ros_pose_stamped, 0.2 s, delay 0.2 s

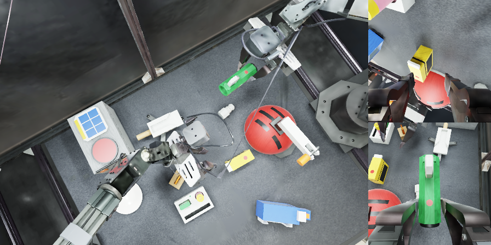R 245 -192 186, -7 61 -79, 99 12 0, 31. L 108 -11 85, -38 -62 -69, 89 -6 -45, 42. Camera 131 52 753, 15 -8 -99, -51 -86 0
right_pose: {position: {x: 0.2448, y: -0.1925, z: 0.1857}, orientation: {x: -0.626, y: -0.710, z: -0.215, w: 0.240}}
right_gripper: {position: 0.0313}
left_pose: {position: {x: 0.1084, y: -0.0107, z: 0.0850}, orientation: {x: 0.614, y: 0.684, z: -0.389, w: 0.068}}
left_gripper: {position: 0.0416}

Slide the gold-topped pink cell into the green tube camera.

right_pose: {position: {x: 0.2448, y: -0.1925, z: 0.1858}, orientation: {x: -0.627, y: -0.709, z: -0.216, w: 0.240}}
right_gripper: {position: 0.0000}
left_pose: {position: {x: 0.0700, y: 0.0202, z: 0.1031}, orientation: {x: 0.662, y: 0.703, z: -0.261, w: 0.009}}
left_gripper: {position: 0.0423}
